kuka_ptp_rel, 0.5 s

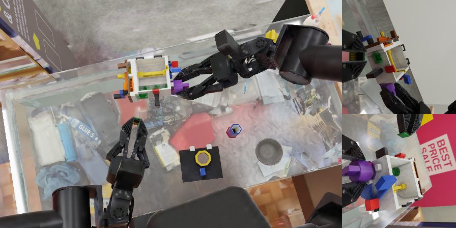R joints 74 -132 -35 -98 -84 -16 37, 416 -63 50, -1 88 -48, 96 -12 -24, 39. L joints -72 67 -118 -155 60 9 72, 332 76 104, 85 -32 -42, -43 -88 -20, 15. Camera 167 23 961, 20 -5 -98, -24 -97 0

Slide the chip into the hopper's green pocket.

R: GRIP(0.0)
L: PTP_REL {A1 14.18, A2 -9.67, A3 6.47, A4 12.07, A5 -16.54, A6 -11.30, A7 7.66}
L: GRIP(0.0)
